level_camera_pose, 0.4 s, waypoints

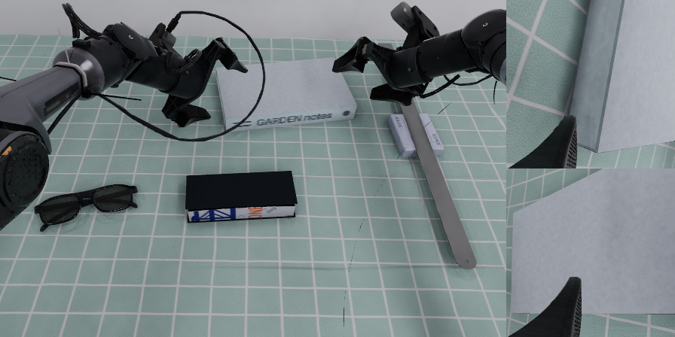R 198 464 584, -58 65 49, 77 63 8, 99. L -45 469 554, 57 66 50, 61 -74 29, 99. Camera 552, 2 78 63, 100 -2 0
R550616396442565549577563508099 L489617388557566550561426529099

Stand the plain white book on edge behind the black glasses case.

R549616397442564550577563509100 L489615389557565551560425528100
